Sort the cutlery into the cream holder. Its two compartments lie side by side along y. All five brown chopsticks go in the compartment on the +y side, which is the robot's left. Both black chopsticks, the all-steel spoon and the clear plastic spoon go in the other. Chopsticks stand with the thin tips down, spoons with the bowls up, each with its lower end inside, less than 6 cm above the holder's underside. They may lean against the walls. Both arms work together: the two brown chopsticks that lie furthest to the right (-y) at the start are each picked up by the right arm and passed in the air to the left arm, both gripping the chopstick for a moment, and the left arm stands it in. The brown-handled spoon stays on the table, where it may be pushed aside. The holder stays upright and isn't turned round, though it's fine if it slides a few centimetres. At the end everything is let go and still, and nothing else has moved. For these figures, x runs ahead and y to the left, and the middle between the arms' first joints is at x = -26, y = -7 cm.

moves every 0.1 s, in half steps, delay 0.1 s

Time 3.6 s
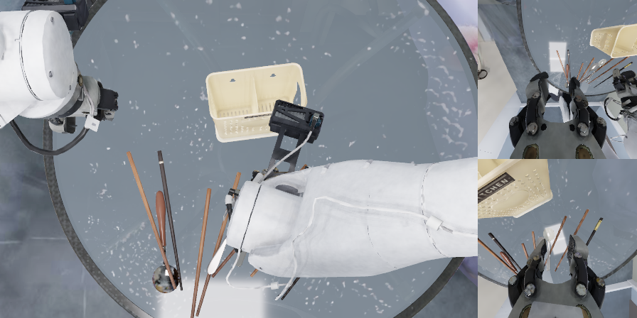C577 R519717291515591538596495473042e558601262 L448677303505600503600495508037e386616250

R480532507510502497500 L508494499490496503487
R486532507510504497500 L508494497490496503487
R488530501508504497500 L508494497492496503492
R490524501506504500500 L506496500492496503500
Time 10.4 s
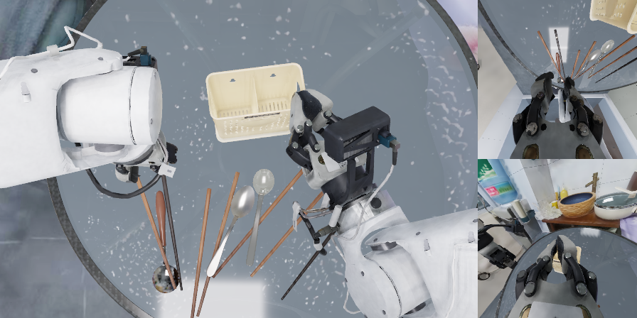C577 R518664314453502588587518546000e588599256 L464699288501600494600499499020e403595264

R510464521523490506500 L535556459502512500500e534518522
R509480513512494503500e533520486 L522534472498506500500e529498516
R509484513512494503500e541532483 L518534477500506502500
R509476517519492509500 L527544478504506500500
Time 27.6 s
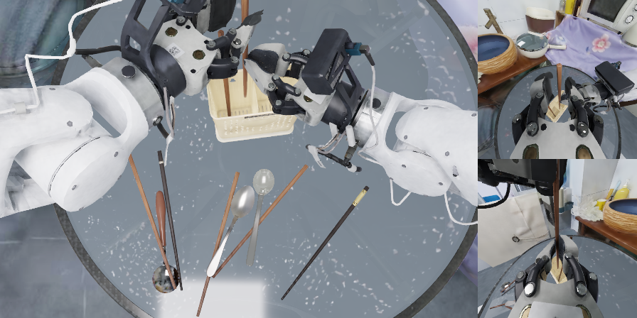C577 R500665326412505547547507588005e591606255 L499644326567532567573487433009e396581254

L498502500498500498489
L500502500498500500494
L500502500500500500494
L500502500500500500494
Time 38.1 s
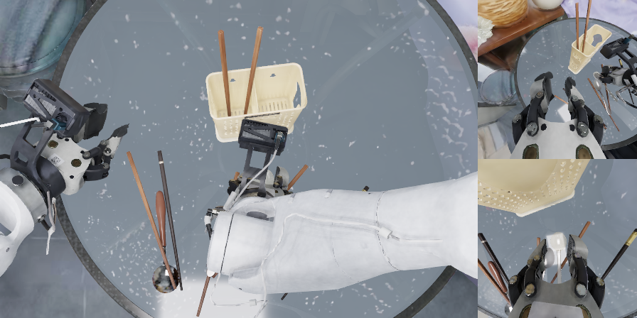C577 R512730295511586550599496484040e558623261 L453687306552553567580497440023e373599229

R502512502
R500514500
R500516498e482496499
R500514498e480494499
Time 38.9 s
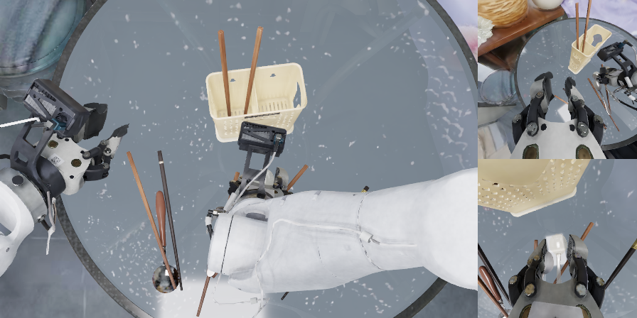C577 R513734296512585551599496484040e553622261 L453687306552553567580497440023e373599229

R500508498
R500504498
hold
hold
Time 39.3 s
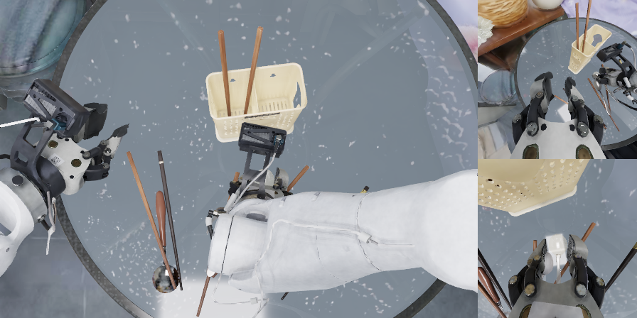C577 R513735296512585551599496484040e553623261 L453687306552553567580497440023e373599229

hold
R498500498500498500460
R498500498500498500460
R500500498500500500465
R500500500500500500465
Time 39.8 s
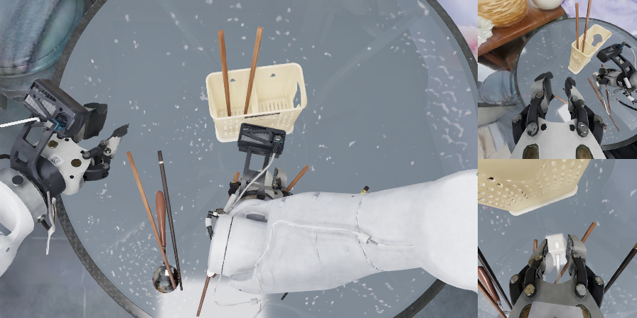C577 R513735296511585551599496485035e554622261 L453687306552553567580497440023e373599229

R500488498500500500465
R500476498
R500452504513490507490
R503434508527482512490
R508430505529480512490
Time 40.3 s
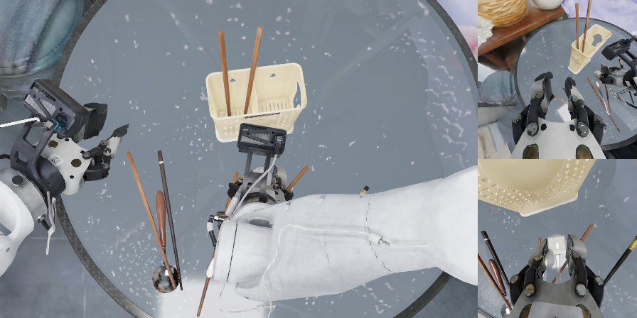C577 R512725297501579562600503494035e558617262 L453687306552553567580497440023e373599229

R510430505527480510490
R508454505517488507490
R509456507517490507490 L500510498490492503495
R509438513523484510490 L500520496478482504495
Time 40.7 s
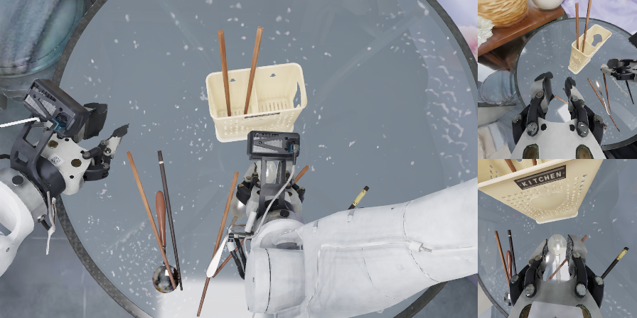C577 R512715298491569571599509504035e563611262 L452688305550556566582496442022e373598230

R511452509517488507490 L506512498484486501500
R513450513519490507490e536482495 L506514496484488501500
R507436516525484510490e544480495 L502524494478482504500
R513450511517488509490 L504514496484486503500
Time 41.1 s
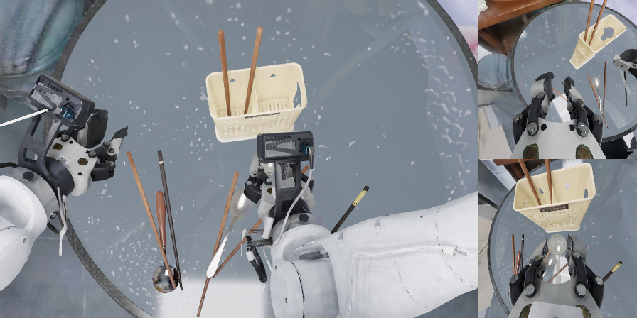C577 R513703302477556580597515517035e569607262 L452692304540566563589489455019e375598234

R513450513517490509490 L505516492484488503500
R511436519523486510490 L501526490478482504500
R513448515519490507490 L505520492484486503500
R513448517521490507490e537486489 L507522491484486503500
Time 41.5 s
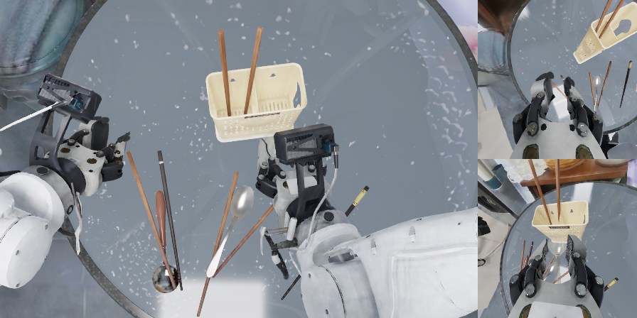C577 R514692305467544584594518527035e575602260 L452696302532575558593487466019e377598238

R509436519525484512490e545488487 L503532488478482502500
R515452519519490509490 L505524492484488501500e511514519
R515450519519490509490 L501526492482486503500
R512436521525486512490 L501536488476480504500
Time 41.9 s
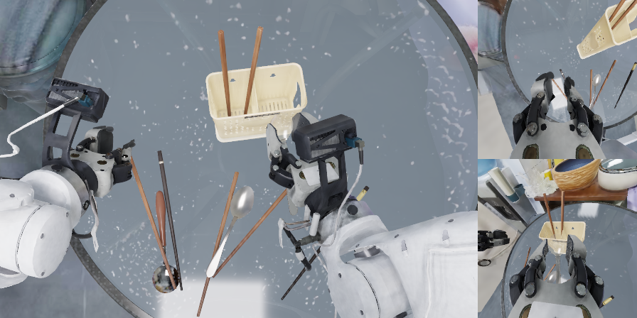C577 R514681309455527585589520541035e582599258 L452702299524583550597484481019e380599243

R516454521519492507490e539498485 L504526494484486503500
R514456523521490509490e545508485 L503528492484484503500
R512440527527486514490 L501540488476478504500
R518438531531486514490 L505548486472478504500
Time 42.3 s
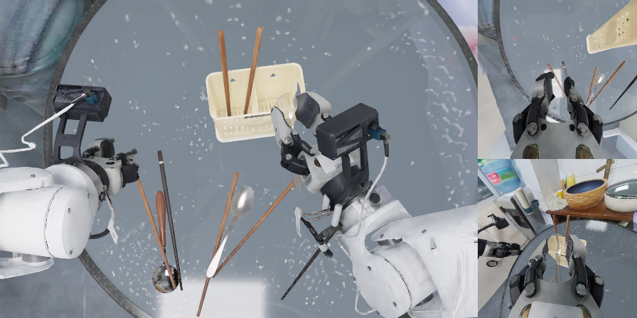C577 R516669313445509583583519553035e588599256 L452709295515591539599484497019e385603249

R518442533533486514490e537522485 L503550488472476504500
R516452531533484514490e541538485 L503552488472476504500
R516460533531486516490 L503554490472476504500
R512470529529488514490 L501550492476478504500
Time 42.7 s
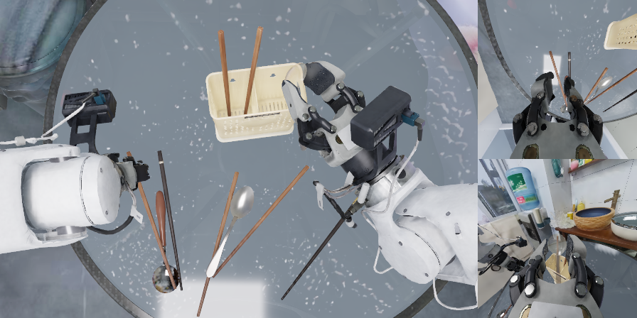C577 R518657320435480573572512568035e594605254 L453720291507598519597489520019e392607256

R508482524525490510490e518552493 L502542496480482503500e542508533
R503488516519490509490e523556488 L500536496482486503500e542498531
R511494513509498507490 L496518504492494505500
R505498512508498505490 L498514502494494502500
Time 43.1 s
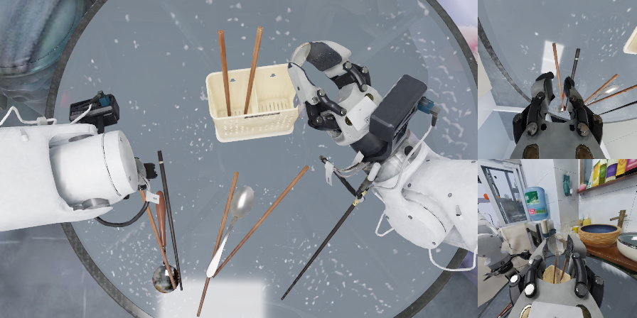C577 R518654323432468566568508573035e595613253 L453726290504600509595494529019e398609261

R501500508510496505490 L500518498490492503500
R501502508510496503490e513544489 L500518498490492503500e529494520
R501502508510496503490e521548483 L502516500494494500500e529488520
R509500513508500505490 L496514504496496502500
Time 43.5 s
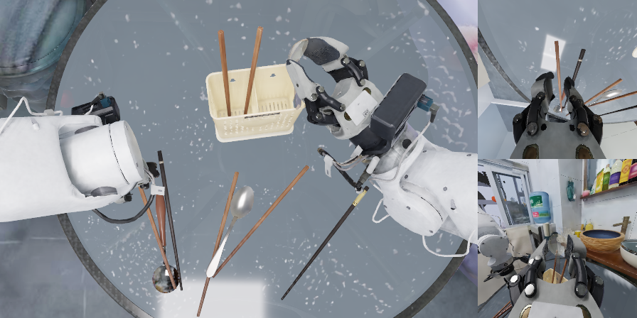C577 R518654325431462561565504576035e595618253 L453729290503600503594496535019e402609264

R505500510506498506490 L496514502494494502500
R500500506508496503490 L500514500492494503500
R500500504506498502490e509532487 L502510498494496502500e523494512
Re515526485 L504504500e519488511
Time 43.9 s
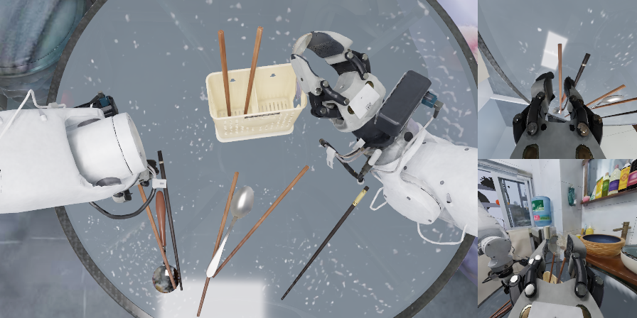C577 R517654326430458558563502578035e596623252 L453731289502600499592499538019e405609265

R508500505
R502500504
hold
hold
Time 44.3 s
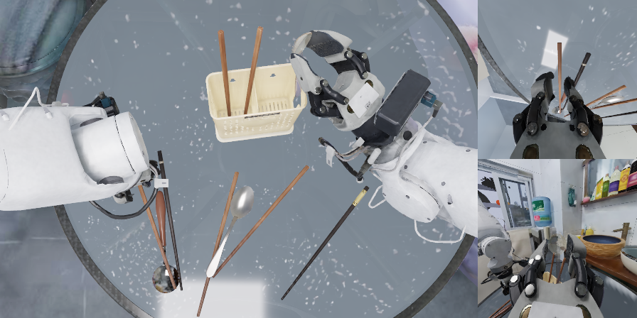C577 R518655326430458558563502577035e597625250 L453731289501600499592499538019e407608266

hold
L502502500
L502502498
L504510496
Re513518487 L504516494
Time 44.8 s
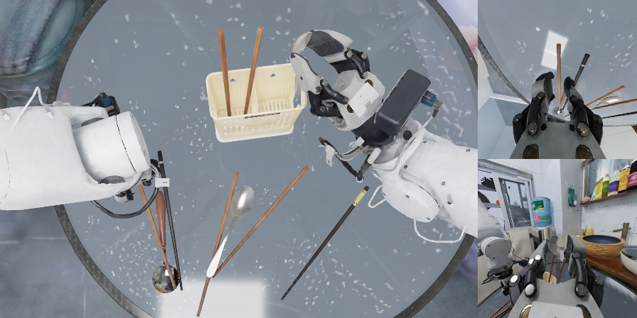C577 R517654326430458558563502578035e597626250 L453732289501600499593499538019e408609267

Re517520485 L504520494e521500509
R508500501 L502522496e523498510
R504498500 L496516500
L496512500
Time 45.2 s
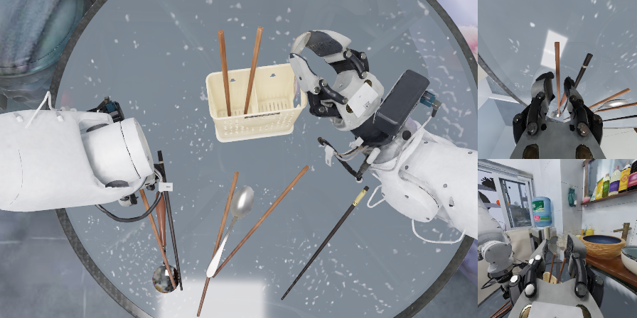C577 R518654326430458558563502577035e599628248 L454736289501600499592499538019e410609268

L500510498
Re509516487 L500510496
Re511518485 L500508496
R504500502 L500506496
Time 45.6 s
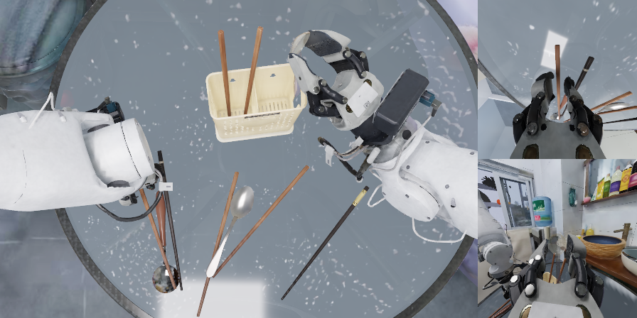C577 R518654326430458558563502577035e599629247 L454737289501600499592499538019e411610268

R502524500 L500504498500500500481e510492505
R502550500 L500502498500500500481e512490505
R500570498 L498500502500502500491
R498576498e473566486 L500498500500500500494
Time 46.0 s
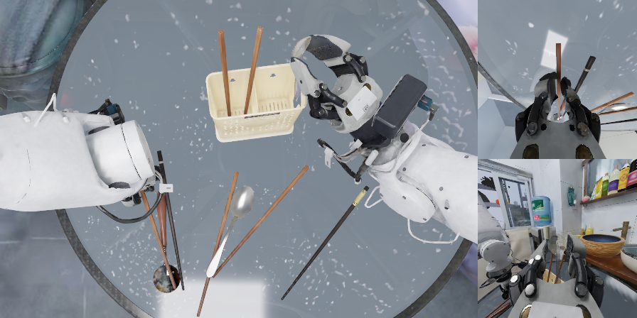C577 R518662326431457558563502577035e597635246 L454738289502600499592499538006e412609269

R498568498e479564481 L500500500500500500494
R504566502 L500490498500500500494
R500568500 L500478496
R498556498 L498480498
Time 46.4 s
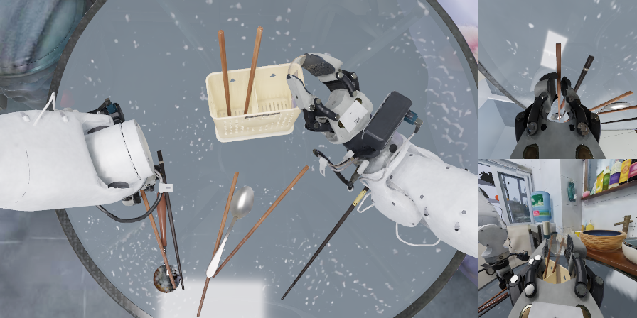C577 R518677326431458558563502577035e590647244 L454735289502600499592499538006e411607268

R498546498e475544482 L504464504514508497494
R500542500e473544480 L509444507528516494494
R504532502 L516430505530516492494
R500516500 L518428505528516494494
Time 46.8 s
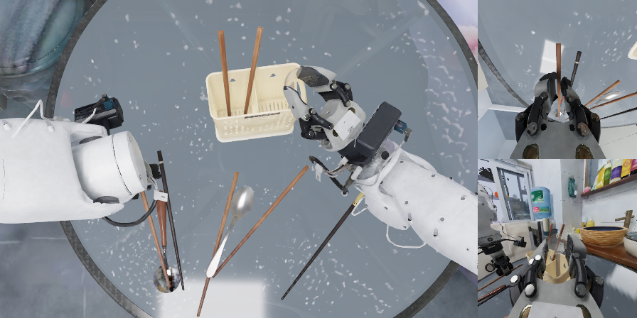C577 R518684326430458558563502577035e586653242 L456724291506598517596489528006e406601266

R498506500 L516448503520512495494
R498502500500500502514 L519450507518510495494
R498500498500500502507e501512488 L521440511522512496494
Re505512486 L521440511522512494494
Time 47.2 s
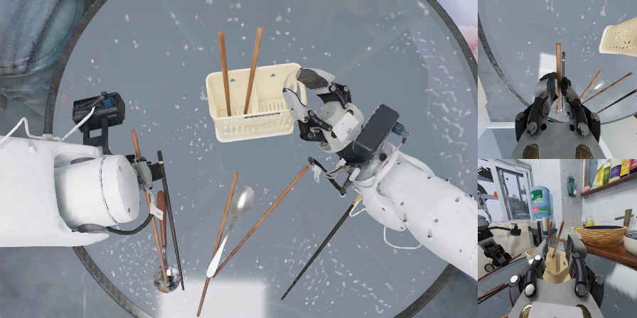C577 R517684326430458558563502578042e584655241 L460713294511594532597483517006e401595262

R506500502 L523442510520510495494
R504500502 L525438512520510495494
L529436516522512494494
R508498493496502494500 L529434518524512496494
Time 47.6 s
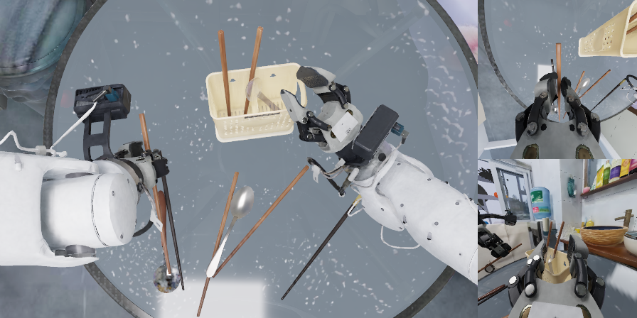C577 R518684326431457558563503577042e587655239 L464703297517589543597478508006e398591260

R515496487489506489500 L531434516522512496494
R523488486487508489500e574478471 L533432518522512494494
R513490491494504494500e542492477 L519458513514508495494
R517490489492508495500 L519458511514508497494
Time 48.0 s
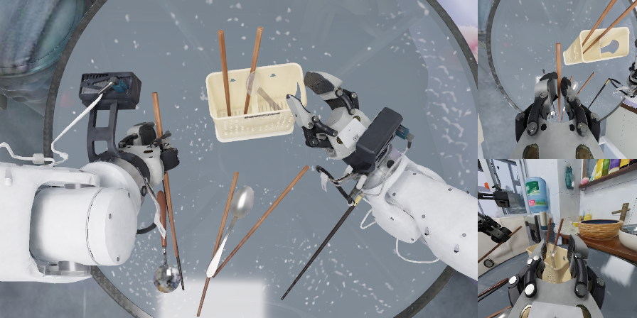C577 R521683324430467564567503574042e597651236 L469691300523581554597475497006e397587258

R521496483485510489500 L527446514520510497494
R529490478485510487500 L533434520524510494494
R517492487491506493500 L521460513514506497494
R515492485489506493500 L521460513514508497494
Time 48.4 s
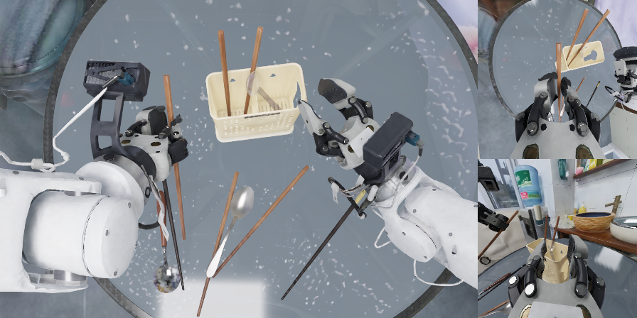C577 R525683321433478571572504570042e607646231 L474682304528573562596473488006e397584257

R523498482485508487500 L529446518520510495494
R531494478485508487500 L534436522522510494494
R532494476483510485482 L536436522524512494494
R534496474481512485482 L538436523526514494494
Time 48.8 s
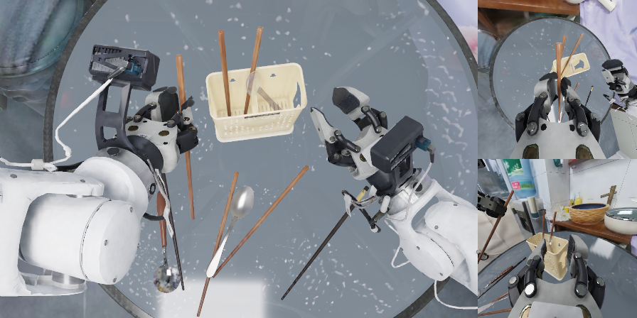C577 R531683317436494577577504564035e615640225 L480671308535562570593473477006e397582256

R528494476485510487489 L531448520522512494494
R534496476483508485500 L532446522526512494494
R542498471479510481500 L536442526530512494494
R533494480485508487500 L525460518520508497494
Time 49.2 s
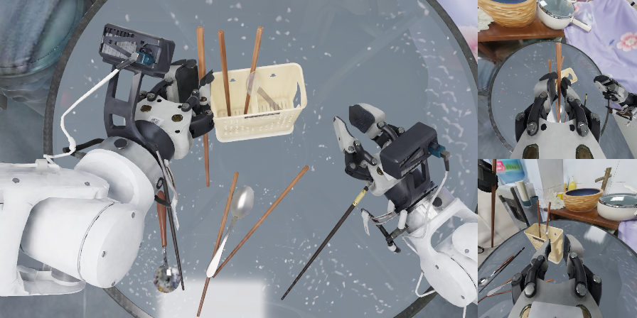C577 R539683311443514581582503557025e623632216 L488658314545545577589475463006e398581256

R534494476485508487500 L523466520522510494494e500512504
R548502471479512479500e528468442 L530456528532516492494e501516508
R554500468477512480500e526466438 L522468529530514494494
R544494473481508485500 L514484523524510496494
